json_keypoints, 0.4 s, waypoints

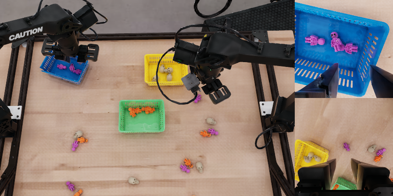R 110 -203 138, 7 -1 -100, -89 -45 -6, 29. L 223 230 92, 1 7 -100, -12 -99 -7, 29. Camera -271 -28 1006, 36 0 -93, -2 -100 -1
{"right": {"points": [100.7, -201.6, 257.2, 131.6, -191.9, 139.1, 87.8, -214.3, 136.1]}, "left": {"points": [222.4, 221.1, 211.6, 220.6, 205.4, 90.1, 226.3, 254.4, 93.7]}}

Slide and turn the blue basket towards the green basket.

{"right": {"points": [100.8, -201.4, 257.4, 132.1, -191.5, 139.3, 87.3, -214.3, 136.2]}, "left": {"points": [204.8, 185.8, 196.9, 201.7, 178.3, 74.6, 217.6, 225.4, 81.6]}}
